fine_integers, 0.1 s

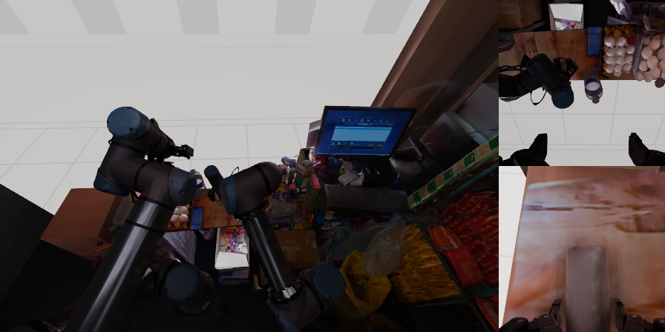R 537 151 30, 2 -22 -97, -100 -8 0, 58. L 380 293 614, 48 -2 -88, 0 100 -2, 87. Camera -118 37 1161, 64 -2 -77, -2 -100 1
53665,15148,3048,21846,-20216,2464,5816,37987,29287,61424,-74,26441,-261,8735

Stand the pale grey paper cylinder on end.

53688,15228,2370,21878,-20214,2465,5446,37988,29286,61426,-74,26441,-261,8744
